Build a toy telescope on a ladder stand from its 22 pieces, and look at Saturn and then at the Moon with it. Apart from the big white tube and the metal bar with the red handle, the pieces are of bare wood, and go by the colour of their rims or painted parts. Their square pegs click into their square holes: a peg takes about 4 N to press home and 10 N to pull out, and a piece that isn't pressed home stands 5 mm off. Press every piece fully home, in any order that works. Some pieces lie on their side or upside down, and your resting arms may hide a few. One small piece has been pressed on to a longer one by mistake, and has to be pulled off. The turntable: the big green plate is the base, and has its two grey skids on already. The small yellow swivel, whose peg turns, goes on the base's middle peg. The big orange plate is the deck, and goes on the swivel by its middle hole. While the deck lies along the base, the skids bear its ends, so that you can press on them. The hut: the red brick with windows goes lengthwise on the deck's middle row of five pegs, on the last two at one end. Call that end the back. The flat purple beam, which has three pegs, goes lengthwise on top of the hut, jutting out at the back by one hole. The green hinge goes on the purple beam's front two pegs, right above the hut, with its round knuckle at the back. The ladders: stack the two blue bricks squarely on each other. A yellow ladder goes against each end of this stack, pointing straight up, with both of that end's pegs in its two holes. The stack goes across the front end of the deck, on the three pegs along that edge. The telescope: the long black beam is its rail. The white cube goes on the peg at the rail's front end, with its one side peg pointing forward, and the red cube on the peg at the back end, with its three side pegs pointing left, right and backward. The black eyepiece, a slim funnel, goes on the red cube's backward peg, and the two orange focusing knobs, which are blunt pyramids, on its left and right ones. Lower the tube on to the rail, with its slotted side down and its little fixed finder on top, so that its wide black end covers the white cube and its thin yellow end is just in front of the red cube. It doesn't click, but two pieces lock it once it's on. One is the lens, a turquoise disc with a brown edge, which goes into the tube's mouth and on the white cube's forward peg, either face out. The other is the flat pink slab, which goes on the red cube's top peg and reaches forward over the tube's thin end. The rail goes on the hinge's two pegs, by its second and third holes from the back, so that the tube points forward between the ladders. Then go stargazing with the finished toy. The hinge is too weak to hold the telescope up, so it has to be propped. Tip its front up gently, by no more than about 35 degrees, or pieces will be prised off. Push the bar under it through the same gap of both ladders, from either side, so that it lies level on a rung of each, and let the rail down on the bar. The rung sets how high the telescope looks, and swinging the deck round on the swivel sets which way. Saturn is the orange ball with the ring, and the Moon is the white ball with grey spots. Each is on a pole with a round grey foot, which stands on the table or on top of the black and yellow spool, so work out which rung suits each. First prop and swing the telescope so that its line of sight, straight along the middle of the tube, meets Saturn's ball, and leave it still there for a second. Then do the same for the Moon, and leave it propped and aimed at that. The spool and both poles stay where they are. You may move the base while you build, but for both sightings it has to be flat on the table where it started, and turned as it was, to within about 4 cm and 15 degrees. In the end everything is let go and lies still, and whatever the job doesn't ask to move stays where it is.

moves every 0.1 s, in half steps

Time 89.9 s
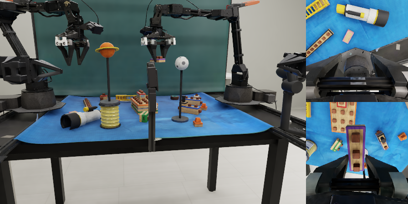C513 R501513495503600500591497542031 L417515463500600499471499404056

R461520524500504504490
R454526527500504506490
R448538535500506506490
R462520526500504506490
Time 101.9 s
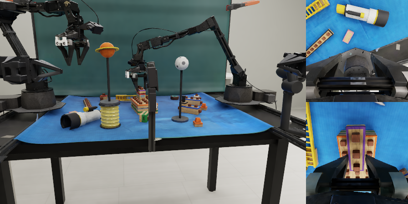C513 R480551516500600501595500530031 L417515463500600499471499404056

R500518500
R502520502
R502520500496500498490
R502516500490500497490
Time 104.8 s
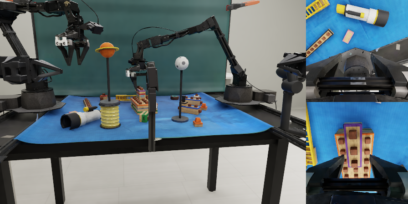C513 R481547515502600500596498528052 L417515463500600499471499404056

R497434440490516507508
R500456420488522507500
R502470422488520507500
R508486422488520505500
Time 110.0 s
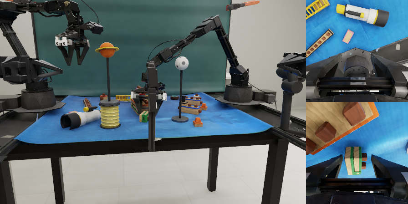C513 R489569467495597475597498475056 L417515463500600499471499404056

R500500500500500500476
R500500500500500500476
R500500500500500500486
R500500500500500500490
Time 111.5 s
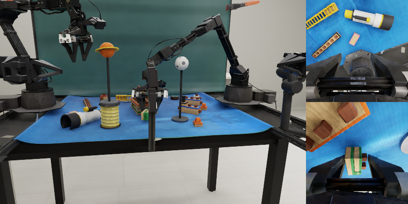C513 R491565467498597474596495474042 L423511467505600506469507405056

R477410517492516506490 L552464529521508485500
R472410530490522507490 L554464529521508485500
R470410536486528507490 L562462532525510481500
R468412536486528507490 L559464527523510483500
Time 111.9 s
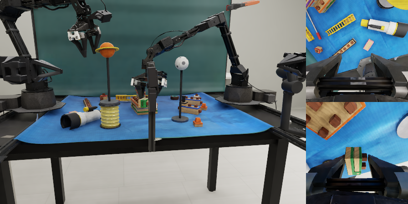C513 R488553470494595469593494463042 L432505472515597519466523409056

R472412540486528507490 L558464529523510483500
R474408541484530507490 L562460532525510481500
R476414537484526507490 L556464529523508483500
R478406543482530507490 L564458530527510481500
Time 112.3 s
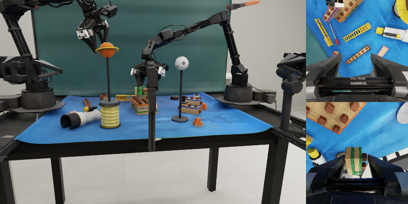C513 R486542476488592462586491450042 L442500477524592531464538415056

R479398551479534509490 L574448534533512480500
R481390557475538511490 L580440535535514478500
R485392561475538509490 L580436537537514478500
R493398562474538507490 L578434532537514478500
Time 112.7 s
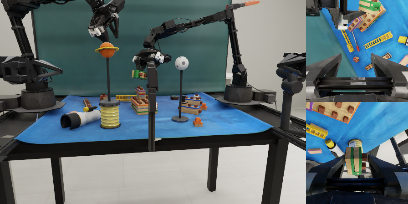C513 R484527485476585454574486434042 L455491483537580546462559428056

R499404560474538507490 L576434530539514478500
R503406560473538509490 L573432526539512480500
R505410560473536509490 L571430522537512480500
R507418554473532509490 L545448513525508485500
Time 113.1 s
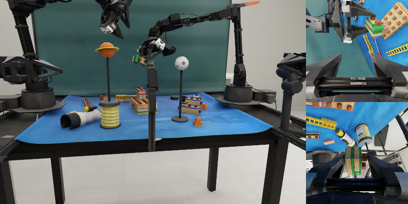C513 R484512494462577448560477423042 L468482488548565559464576446056

R507430550477528509490 L522468507513504491500
R508442542482524507490 L506482502504502494500
R504460528488516503490 L504486502
R505466522488514503490 L502488500
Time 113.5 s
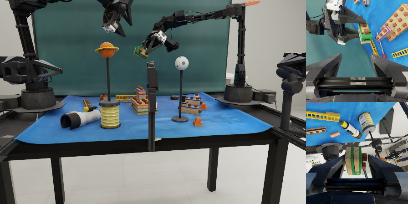C513 R485505500454571446551472419042 L469480488550563560464578448056

R505468518490512503490 L502486502
R503468522490514503490 L500488500
R503470522492512504490 L498492500
R503474518492510504490 L498494500
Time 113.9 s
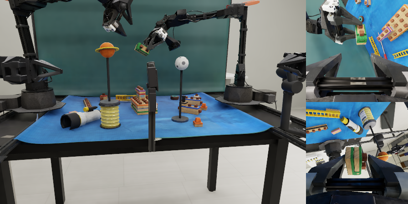C513 R486501503450568446548469418042 L470480488550562560465579449056

R503478516492510504490 L498494500
R501476518492510504490 L498496500
R503476518492510502490 L498496500
R501480514494508502490 L498496500
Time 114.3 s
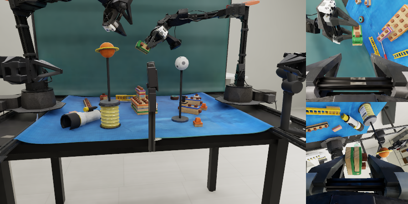C513 R486498504448565445545467417042 L470479488551561560465579449056

R501486512496506502490
R500490508
R500490508
R500490506
R500490508
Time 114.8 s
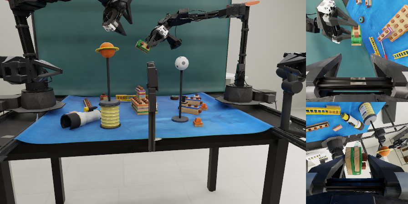C513 R487498505447565445544466417042 L469479488551561560466579449056

R500492506
R500496504
R500496502
hold
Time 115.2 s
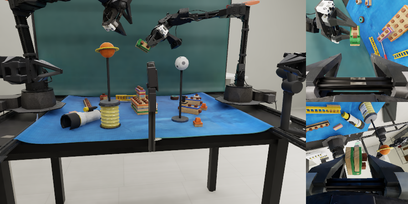C513 R487497506446564445543466417042 L469479488551561560466579449056

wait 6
L509510511
L519520519
L526532532
L528540540502498504500
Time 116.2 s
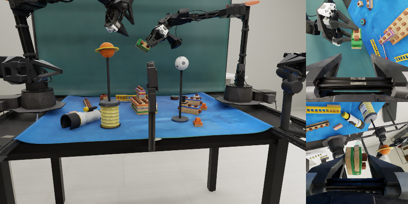C513 R487497506446564446543466417042 L472480491553560560467580449056

L526544538502498508500
L517534527502498506500
L515532523502498506500
L513530521502498506500
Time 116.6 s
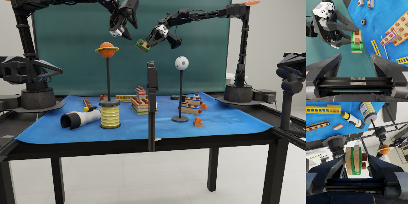C513 R487497506446564446543466417042 L475483494553560560467580449056

L513532521502498506500
L513530521
L511528521
L509526523
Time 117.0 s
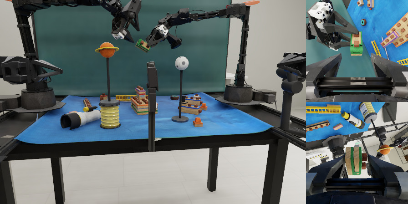C513 R487497506446564446543466417042 L477486496553560560466580450056

L509524521
L509524519
L505520514
L503518510500498506500
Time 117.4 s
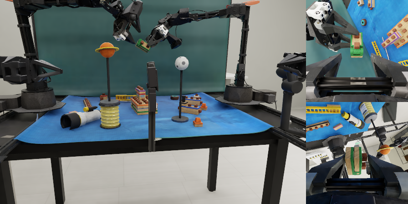C513 R487497506446564446543466417042 L478487498553560560467580450056

L501516510
L502516508
L500510506
L500508504
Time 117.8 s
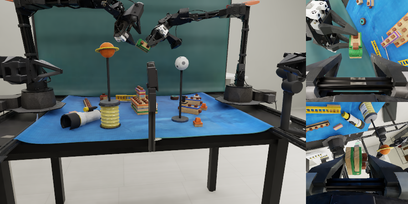C513 R487497506446564446543466417042 L478488499551561560465579449056

L500504502
L500504502
hold
hold
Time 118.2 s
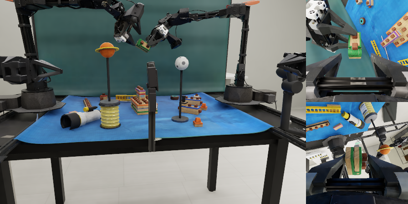C513 R487497506446564446543466417042 L478489499551561561465579449056

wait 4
L511512517502502498500
L518522529504504496500
L520520533504504494500
L519516527502502494500
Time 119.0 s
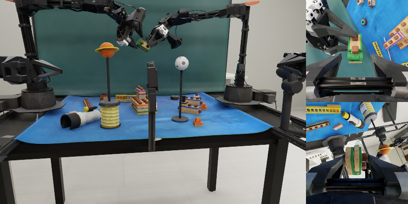C513 R487497506446564446543466417042 L481492503553560561465580451056

L519516519
L517514515
L511508513
L509506511
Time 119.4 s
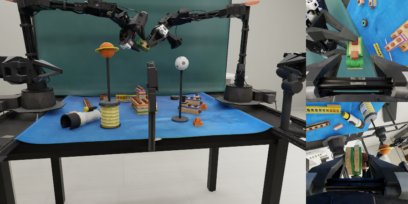C513 R487497506446564446543466417042 L483495506553559561465580452056

L510506509
L509506511
L511506513
L511506513
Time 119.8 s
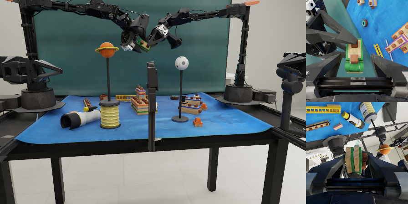C513 R487497506446564446543466417042 L484497508553559561465580452056

L508502508
L504498502
L502494500
L502494498
L502496498
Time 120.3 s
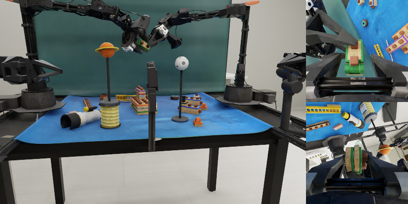C513 R487497506446564446543466417042 L485498508553559561465580452056

L502494498
L502496498
L502496500
hold
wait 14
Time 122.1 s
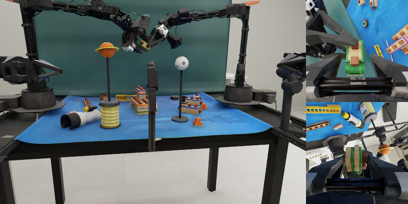C513 R487497506446564446543466417042 L485497508553559561466581451056

L500498498500500500464
L500498498500500500464
L500498500500500500477
L498504500500500502490
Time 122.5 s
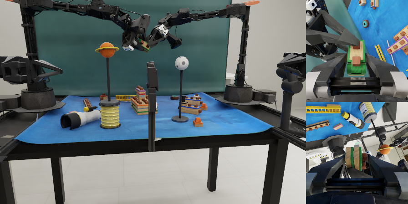C513 R487497506446564445543466417042 L485497509554558561466581452031

L498504500500500502490
L500502500500500500490
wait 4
R500500500500500500514
R498500500500500500513
R500500500500500500509
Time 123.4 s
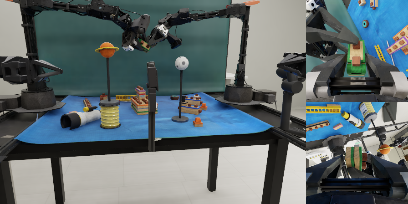C513 R487497506446564446543466417053 L485497508554559561466581451031

hold
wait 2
R508490508
R517482517
R529466528
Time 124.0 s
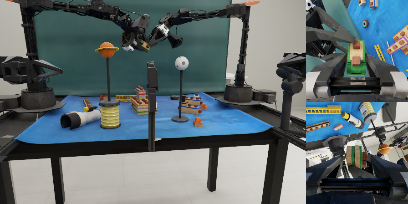C513 R488496508446564445543465417053 L485497509554559561466581452031

R536454534
R540450536
R540450536
R527468522
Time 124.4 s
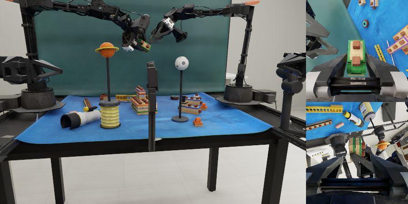C513 R495488514446564446543466417053 L485497509554559561466581452031

R512484509
R504496498
R502498496
hold
R500498496
hold
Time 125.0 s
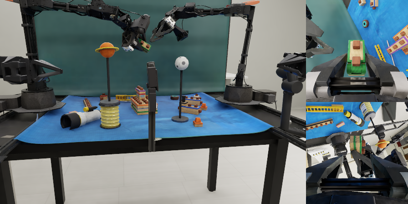C513 R495487515445564446543466416053 L485497509554559561466581452031

hold
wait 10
R514494507506496502500 L489488487500500502490
R523488515510490505500 L479476475498498504490
R531492520520482507500 L475474485493498516490
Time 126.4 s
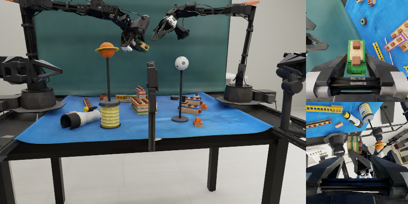C513 R498485515447565445548470418053 L483497507550561561463579451031

R533498524528478510500 L476472501487498525490
R535504524532474510500 L479488513480496531490
R535506520532472510500 L481510521476496533490
R535506520532472510500 L485532517474500533490
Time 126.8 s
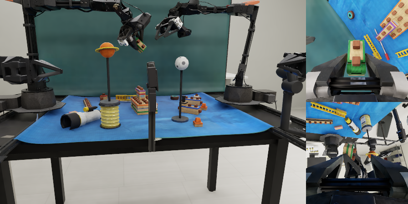C513 R504485517452572449564488424053 L479498508536576554449564443031

R535508522530472510500 L487540511472504532490
R535510522530472508500 L490546505470506530490
R537512522530470506500 L492548504468508528490
R539514522530470504500 L492546502467510524490
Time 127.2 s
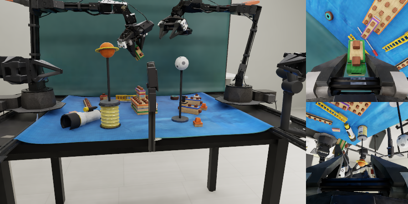C513 R510486519457578455578506437053 L477507509521590538435542436031

R537514524530470506500 L492544498465510522490
R539514526528470504500 L492542494463512520490
R541516524528470502500 L494540494461514518490
R541516524526468499500 L496538492459514516490
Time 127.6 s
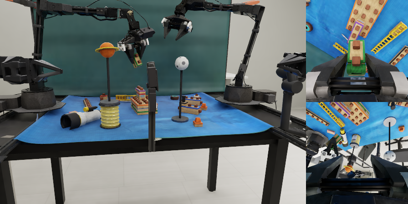C513 R516486522463584461588519457053 L475516508510598516426518435031

R541516524526468499500 L496534492459514514490
R541516526526468499500 L499530490457514510490
R540516528526468499500 L501526490458514506490
R543516526526466497500 L503520490456516502490
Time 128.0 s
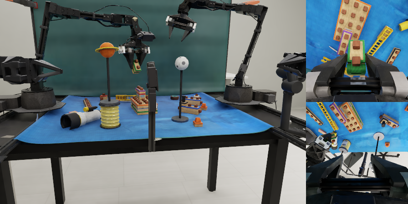C513 R523487525469590468595527481053 L474522507503600491420497440031

R542516530526466495500 L505516490456516498490
R544516531524466495500 L506510492456514496490
R542516532524466495500 L508508492456514494490
R544518535522466493500 L510504495455516487490
